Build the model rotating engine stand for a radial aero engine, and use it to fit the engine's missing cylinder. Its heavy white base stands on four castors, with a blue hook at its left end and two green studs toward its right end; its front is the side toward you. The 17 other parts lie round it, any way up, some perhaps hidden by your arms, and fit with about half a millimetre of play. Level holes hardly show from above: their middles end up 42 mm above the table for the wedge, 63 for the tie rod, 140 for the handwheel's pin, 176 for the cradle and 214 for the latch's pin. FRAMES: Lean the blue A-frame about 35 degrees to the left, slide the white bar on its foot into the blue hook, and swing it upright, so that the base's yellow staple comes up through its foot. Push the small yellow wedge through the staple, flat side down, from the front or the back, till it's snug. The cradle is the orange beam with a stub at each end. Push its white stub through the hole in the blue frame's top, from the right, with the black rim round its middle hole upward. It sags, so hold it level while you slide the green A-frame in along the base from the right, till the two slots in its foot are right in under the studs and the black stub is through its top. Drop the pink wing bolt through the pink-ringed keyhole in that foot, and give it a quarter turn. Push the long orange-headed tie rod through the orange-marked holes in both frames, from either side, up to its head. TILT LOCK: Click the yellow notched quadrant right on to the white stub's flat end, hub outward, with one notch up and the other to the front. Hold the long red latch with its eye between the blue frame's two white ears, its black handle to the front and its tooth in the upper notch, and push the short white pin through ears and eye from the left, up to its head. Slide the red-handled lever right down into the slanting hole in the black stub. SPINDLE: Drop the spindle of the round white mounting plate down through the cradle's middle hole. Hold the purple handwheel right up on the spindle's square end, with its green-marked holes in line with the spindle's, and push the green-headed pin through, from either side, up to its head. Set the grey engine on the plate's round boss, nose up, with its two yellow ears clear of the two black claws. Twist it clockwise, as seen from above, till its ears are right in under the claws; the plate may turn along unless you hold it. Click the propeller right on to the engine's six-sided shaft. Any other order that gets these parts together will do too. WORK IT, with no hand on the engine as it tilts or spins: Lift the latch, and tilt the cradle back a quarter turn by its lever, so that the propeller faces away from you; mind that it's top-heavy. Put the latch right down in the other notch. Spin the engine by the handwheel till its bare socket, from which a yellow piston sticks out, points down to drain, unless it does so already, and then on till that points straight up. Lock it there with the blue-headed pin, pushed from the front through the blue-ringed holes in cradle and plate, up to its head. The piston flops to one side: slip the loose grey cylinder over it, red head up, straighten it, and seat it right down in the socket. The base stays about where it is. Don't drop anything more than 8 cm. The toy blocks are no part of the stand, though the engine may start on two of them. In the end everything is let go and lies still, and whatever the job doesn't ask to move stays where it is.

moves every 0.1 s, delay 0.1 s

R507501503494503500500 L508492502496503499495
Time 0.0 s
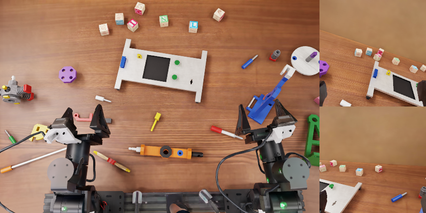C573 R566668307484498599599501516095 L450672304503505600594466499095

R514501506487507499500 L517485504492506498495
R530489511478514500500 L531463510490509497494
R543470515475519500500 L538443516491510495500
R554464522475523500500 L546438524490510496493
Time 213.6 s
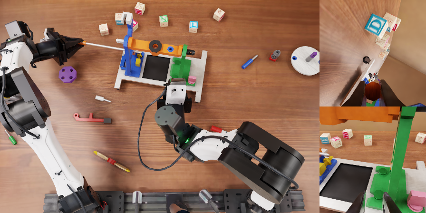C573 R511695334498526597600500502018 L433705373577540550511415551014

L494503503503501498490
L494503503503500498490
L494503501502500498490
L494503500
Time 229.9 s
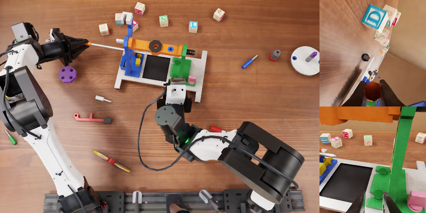C573 R511695334498526597600500502018 L437706373579536549510413549014

L509501500
L510499501
L513498500
L515497500500501503490
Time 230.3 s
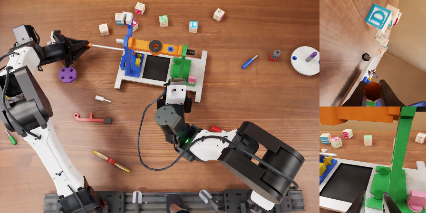C573 R511695334498526597600500502018 L438707372580534550507413549014

L517497500499501504490
L520498500499501504490
L523498500499501504490
L523498500498502504490
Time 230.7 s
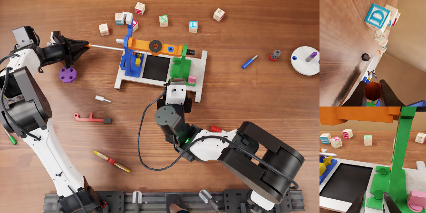C573 R511695334498526597600500502018 L437707372579534552506412548014

L523499500497502504490
L523498502499503504490
L523498502499503504490
L523498501499503504490
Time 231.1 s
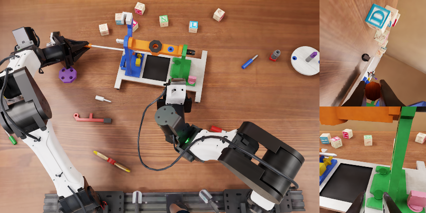C573 R511695334498526597600500502018 L437707372578534552506413548014

L523498501499503504490
L523498501499503504490
L523498501499503504490
L523498501499503504490
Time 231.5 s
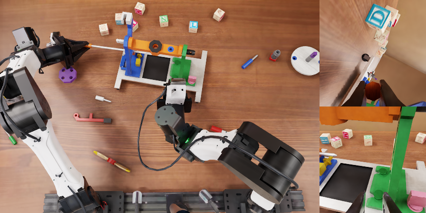C573 R511695334498526597600500502018 L437707372578534552506413548014

L523498502499504504490
L523498502499504504490
L523498503500504504490
L523498503500504504490
L523498503500504504490
L500500500500500500490
hold
L502500500
L503500500
L502499502500501501490
L502498503500502502490
L502497505501503502490
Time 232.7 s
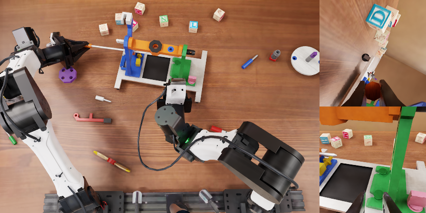C573 R511695334498526597600500502018 L437707372578535552506414550014

L502497506503503502490
L502496506504503503490
L502496507504504503490
L502496506505503503490
